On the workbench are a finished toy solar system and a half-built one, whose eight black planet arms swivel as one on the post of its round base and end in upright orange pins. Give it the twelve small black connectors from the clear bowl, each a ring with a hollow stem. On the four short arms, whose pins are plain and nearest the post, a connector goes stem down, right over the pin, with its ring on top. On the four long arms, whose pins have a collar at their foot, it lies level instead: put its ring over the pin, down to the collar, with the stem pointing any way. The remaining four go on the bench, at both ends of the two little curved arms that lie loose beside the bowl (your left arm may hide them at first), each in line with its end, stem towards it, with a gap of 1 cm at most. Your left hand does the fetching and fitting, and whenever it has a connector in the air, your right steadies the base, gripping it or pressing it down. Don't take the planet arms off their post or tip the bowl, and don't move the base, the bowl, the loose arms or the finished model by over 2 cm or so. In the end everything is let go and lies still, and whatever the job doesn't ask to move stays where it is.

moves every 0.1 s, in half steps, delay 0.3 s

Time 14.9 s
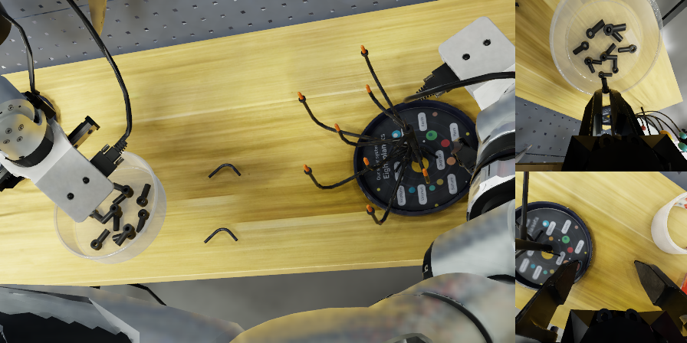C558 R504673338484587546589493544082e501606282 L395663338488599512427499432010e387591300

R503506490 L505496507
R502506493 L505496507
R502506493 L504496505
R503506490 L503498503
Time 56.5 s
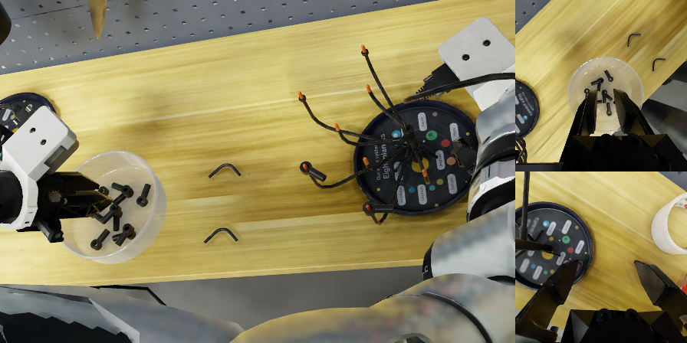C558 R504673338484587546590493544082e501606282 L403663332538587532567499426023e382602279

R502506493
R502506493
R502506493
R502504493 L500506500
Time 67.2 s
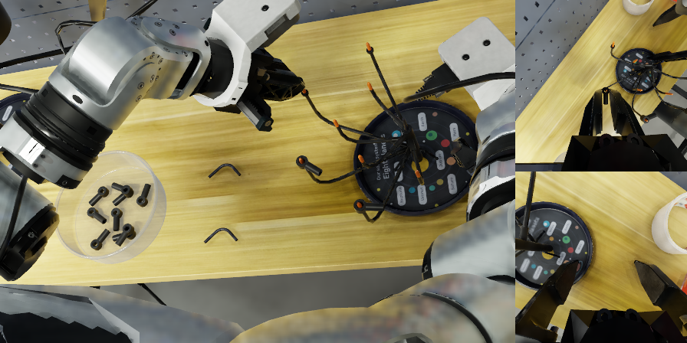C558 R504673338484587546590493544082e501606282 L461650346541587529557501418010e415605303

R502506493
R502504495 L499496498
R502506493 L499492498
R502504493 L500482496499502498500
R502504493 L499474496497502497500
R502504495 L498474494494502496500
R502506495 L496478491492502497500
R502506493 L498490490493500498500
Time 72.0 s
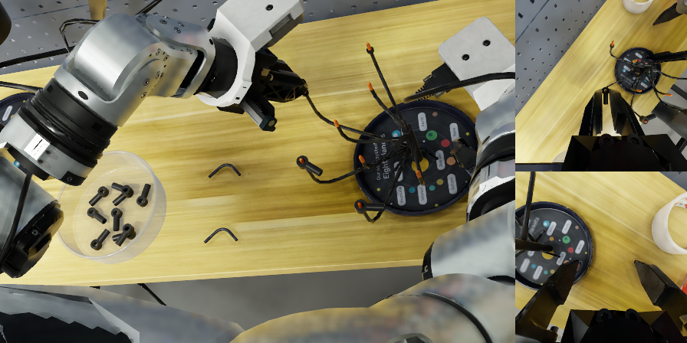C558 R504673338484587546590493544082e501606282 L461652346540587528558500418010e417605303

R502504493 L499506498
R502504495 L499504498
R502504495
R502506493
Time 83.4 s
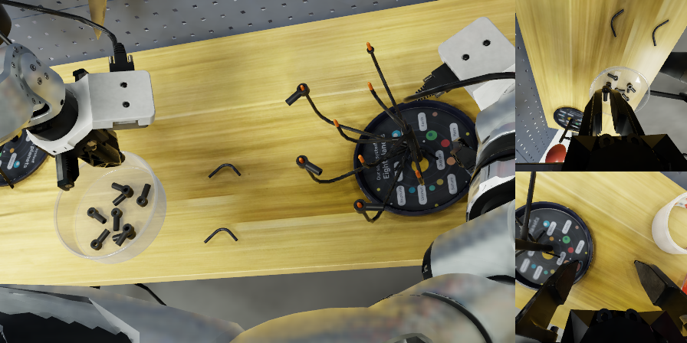C558 R504673338484587546590493544082e501606282 L412657339502600508506508401010e390591303

R502504495 L537506501496550501504
R502506493 L535510502496548501500
R502504495 L535512502496548501490
R502504495 L533516502496548501490
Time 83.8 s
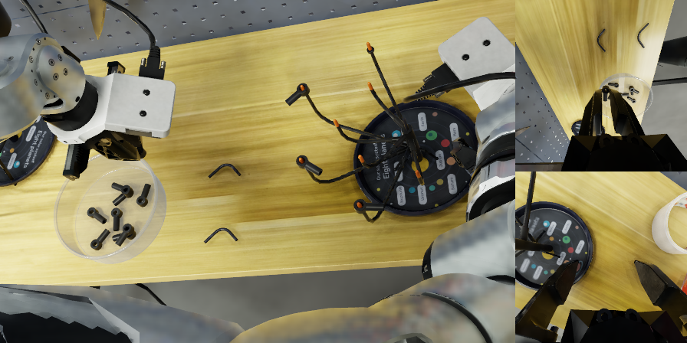C558 R504673338484587546590493544082e501606282 L418657339505600505478506403010e393591305

R502506493 L535516502497550503504
R502504495 L531518503497548503500
R502504495 L531520503495548504490
R502504495 L531522503495544504490
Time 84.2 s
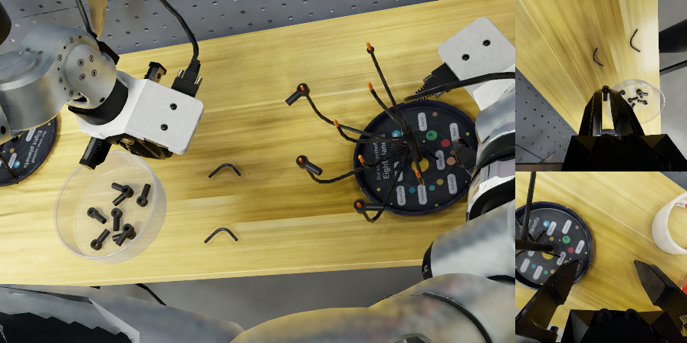C558 R504673338484587546590493544082e501606282 L424659339506600501451504413010e398592308

R502504495 L521520505498538505504
R502506493 L512518504500528504500
R502506495 L510514503501522502490
R502504495 L510514503501516502490
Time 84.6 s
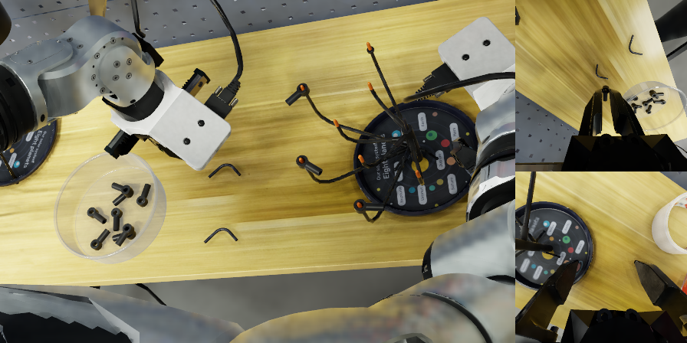C558 R504673338484587546590493544082e501606282 L430663339504600497430501428010e405593310

R503506492 L508512505501514502504
R502504495 L507510506501512502500
R502504495 L502510506501508502500
R503504492 L500510504501506502490
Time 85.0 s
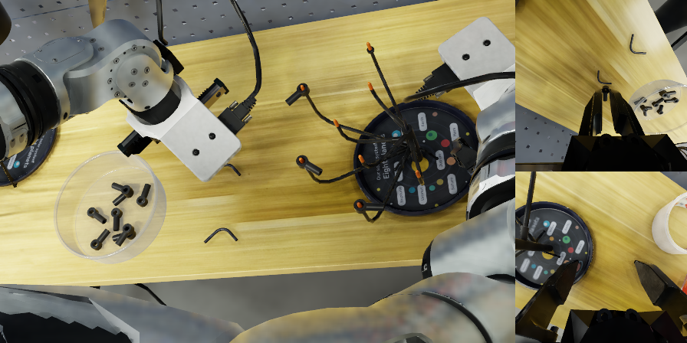C558 R504673338484587546589493544082e501606282 L433666339503600496423500436010e410595310

R502504495 L500506504
R502504495 L500500504501502502504
R502506495 L500498506
R502506495 L504498505503502501490
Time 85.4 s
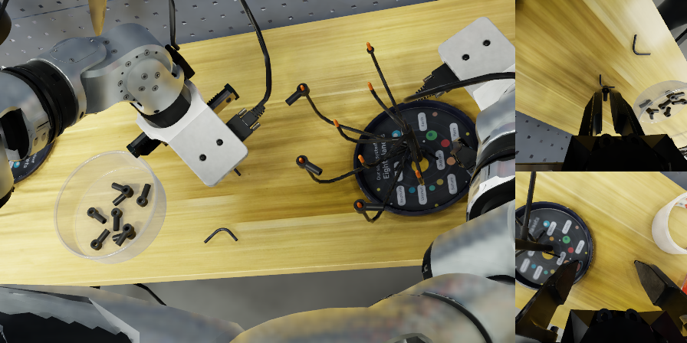C558 R504673338484587546590493544082e501606282 L433668339503600496421500439010e414596310

R502506493 L503498503
R502504495 L500496504503502501504
R502504495
R502504493 L501498502500500500490
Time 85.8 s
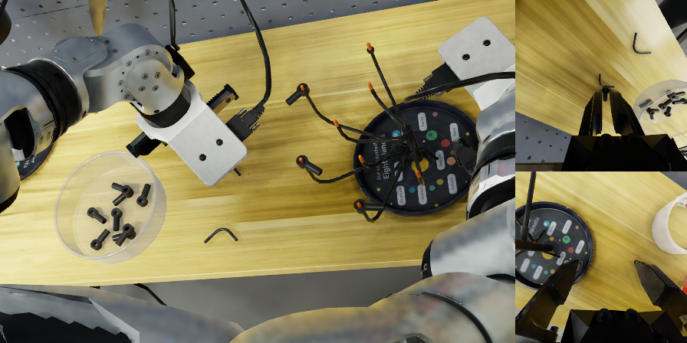C558 R504673338484587546589493544082e501606282 L433668340503600496421500439010e415596310

R502504495
R502504495 L502500499500500500504
R503506492
R502504495 L503500501500500500490
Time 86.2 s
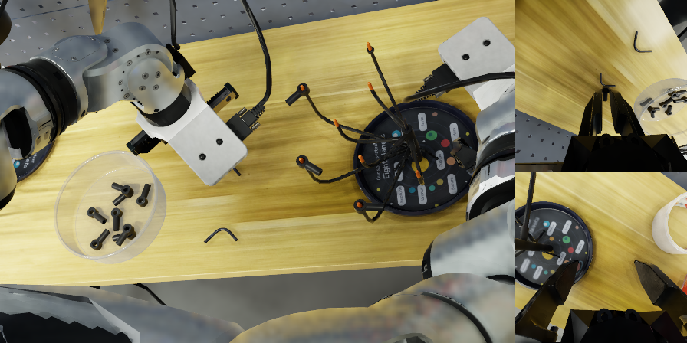C558 R504673338484587546590493544082e501606282 L433668340502600497420500439010e415596310

R502504495 L506500498
R502506493 L506502493500500500504
R502504495 L512502487
R502504495 L517504478500500500490
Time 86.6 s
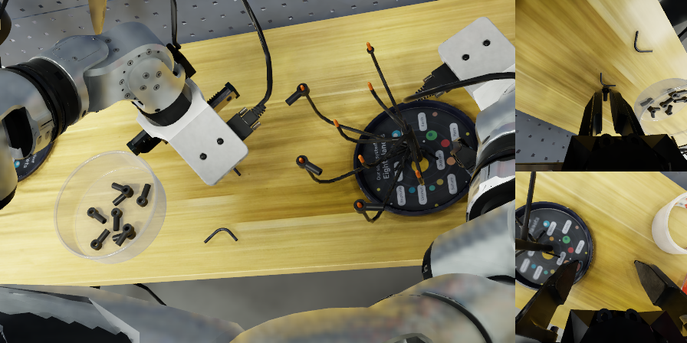C558 R504673338484587546590493544082e501606282 L433668340502600497420500440010e414596310

R502506493 L525506471
R502504495 L527506470498498501504
R502504495 L522506479
R502504495 L517506483500498500490
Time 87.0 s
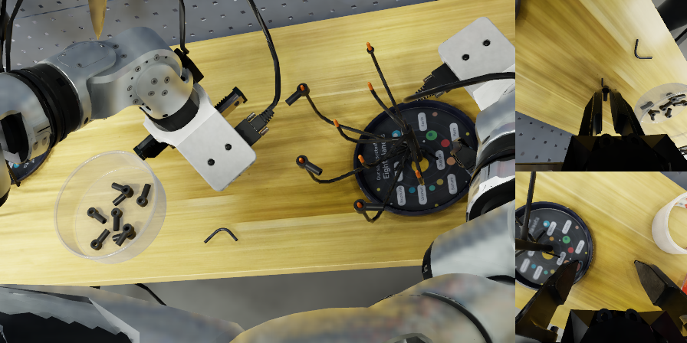C558 R504673338484587546590493544082e501606282 L436668337502600497420500440010e413596310

R502504495 L517508483
R502506495 L513508484499500498504
R502504495 L509512490
R503504492 L507516491500500500490
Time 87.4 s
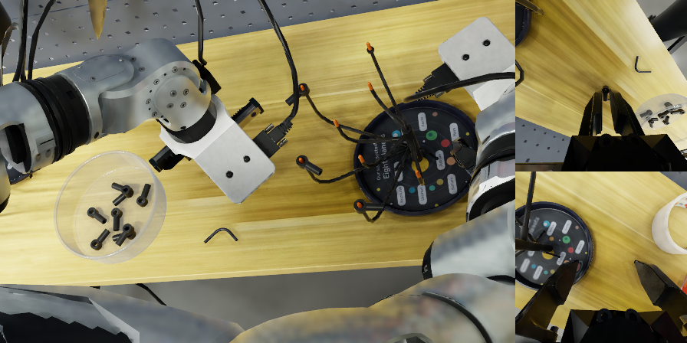C558 R504673338484587546590493544082e501606282 L440669334502600497420500439010e413597309

R502504495 L504512494
R502504495 L497512497500500500504
R502506493 L499514496
R502504495 L499514496498500501490
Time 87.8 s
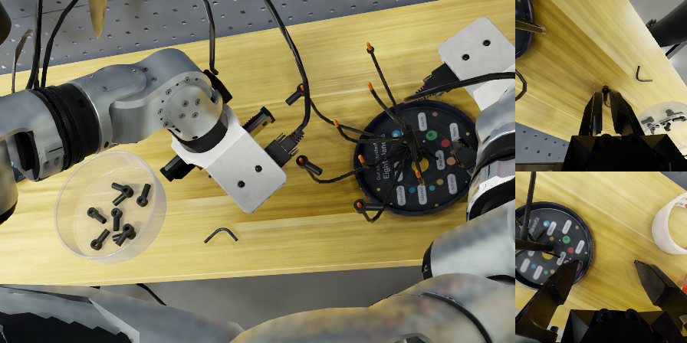C558 R504673338484587546590493544082e501606282 L441671333502600497421500439010e414598309

R502504495 L499510496
R502506493 L497506497500500500504
R502504495 L499504498
R502504495 L500504496
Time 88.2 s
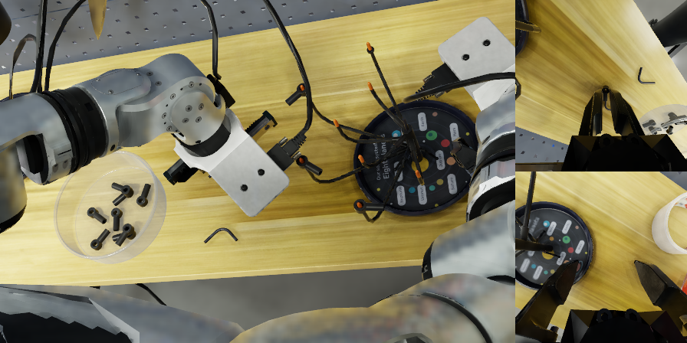C558 R504673338484587546590493544082e501606282 L441672333502600496421499439010e415599308

R503506492 L499504496500500500490
R502506495
R502504495 L502500499500500500504
R503506492
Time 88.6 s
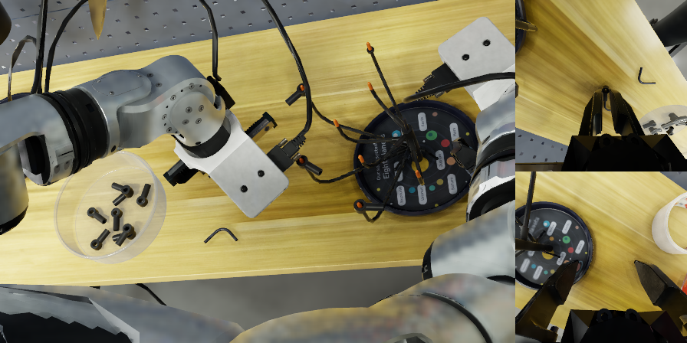C558 R504673338484587546590493544082e501606282 L441673332502600497421500439010e415599308

R502504495
R502504493 L500500500500500500490
R502504493 L500500500500500500514
R502504495 L500500500500500500508
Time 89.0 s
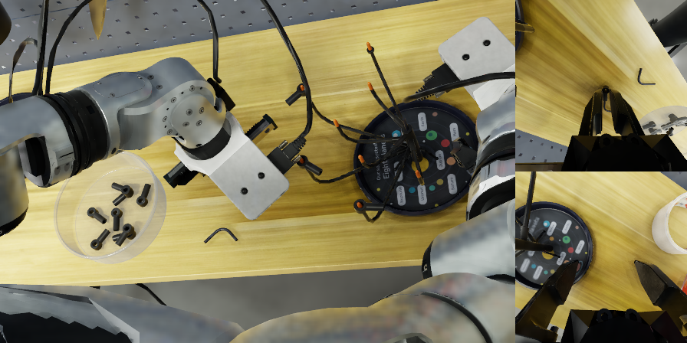C558 R504673338484587546589493544082e501606282 L441673332502600497421500439010e415599308

R502506495 L500500500500500500505
R502506495
R503506492
R502504493
